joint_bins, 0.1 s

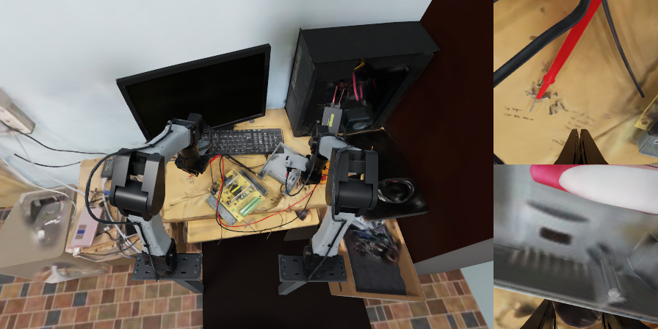R joints -5 106 63 -46 -4 -78, 316 -244 13, 2 7 -100, 96 -29 0, 32. L joints -12 103 71 -60 0 9, 308 165 64, -2 0 -100, -35 -94 0, 3. Camera -145 -8 893, 51 -1 -86, 1 -100 2

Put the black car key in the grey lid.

128 127 129 127 128 127 64 128 128 128 128 128 128 0
